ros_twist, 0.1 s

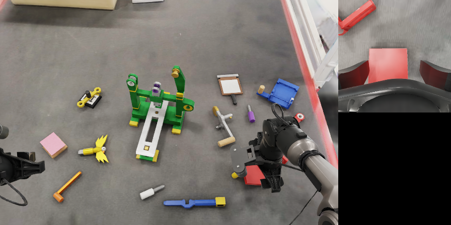R 324 -280 57, -2 -14 -99, -99 -11 3, 85. L 278 310 231, 65 3 -76, -4 100 1, 47. Camera 22 -23 795, 56 0 -83, 1 -100 0

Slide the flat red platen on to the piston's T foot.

right_twist: {linear: {x: 0.027, y: 0.005, z: -0.049}, angular: {x: 0.02, y: -0.08, z: 0.02}}
right_gripper: {position: 0.086}
left_twist: {linear: {x: 0.000, y: 0.000, z: 0.000}, angular: {x: 0.00, y: 0.00, z: 0.00}}
left_gripper: {position: 0.047}
